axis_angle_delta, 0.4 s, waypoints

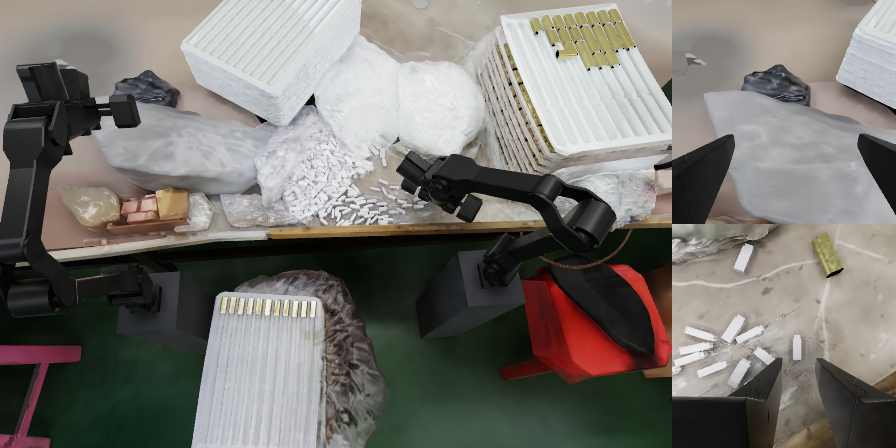R 198 -313 51, 32 -24 -92, -57 -82 1, 23. L 352 427 287, 76 1 -65, 0 -100 -1, 86. Camera -239 -26 989, 38 -2 -92, -7 -100 -1

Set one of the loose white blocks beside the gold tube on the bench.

right position: 0.9 -0.8 -3.6; rotation: 0.31 -0.93 -0.21 0.3; gripper: 1.8
left position: 0.0 0.0 0.0; rotation: 0.05 -0.55 0.83 0.1
